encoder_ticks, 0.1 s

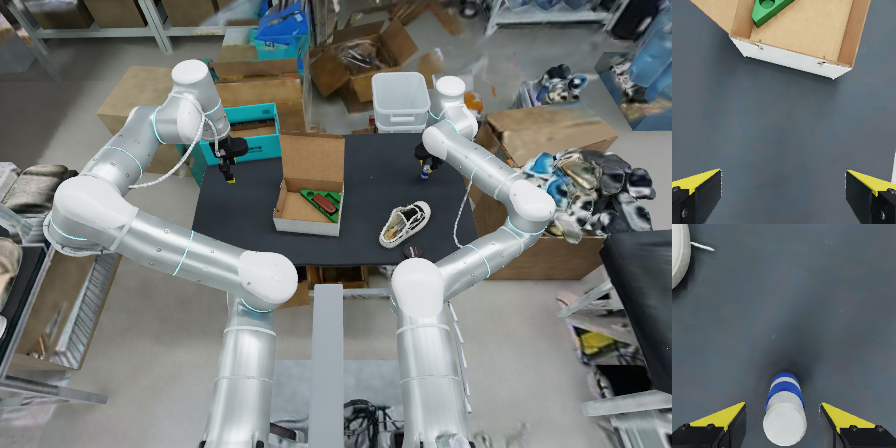R joints -5 62 -4 92 -87 7 2, 912 -390 85, 1 0 -100, 87 49 0, 49. L joints 127 86 8 96 54 14 -11, 739 392 270, 0 0 -100, -99 -12 0, 85. Camera -117 -18 1266, 53 2 -85, 0 -100 -2
1996,2757,2001,3098,1053,2126,2067,49,3488,3024,2135,3139,2660,2205,1918,85

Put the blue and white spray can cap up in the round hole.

1997,2758,1997,3100,1051,2128,2068,48,3488,3024,2135,3139,2660,2205,1918,85
